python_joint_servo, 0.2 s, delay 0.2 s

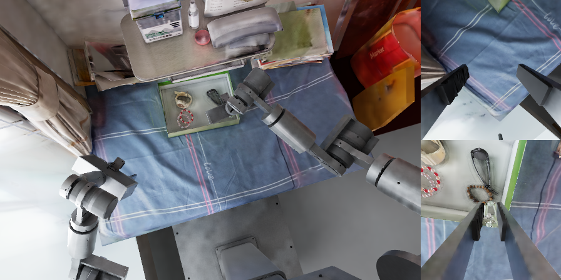R joints 142 -96 -111 -51 -3 96 27, 527 -93 107, 25 -5 -97, 12 -99 8, 18. L joints 65 88 -67 -110 -10 122 5, 403 303 172, 17 -20 -97, -74 -67 0, 70. Camera 225 65 1198, 19 -6 -98, -27 -96 0
right.servo_j([2.471, -1.672, -1.945, -0.886, -0.059, 1.668, 0.477])
right.gripper.move(0.018)
left.servo_j([1.136, 1.529, -1.176, -1.921, -0.170, 2.121, 0.083])
left.gripper.move(0.070)

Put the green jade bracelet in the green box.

right.servo_j([2.454, -1.661, -1.850, -0.729, -0.006, 1.504, 0.318])
right.gripper.move(0.000)
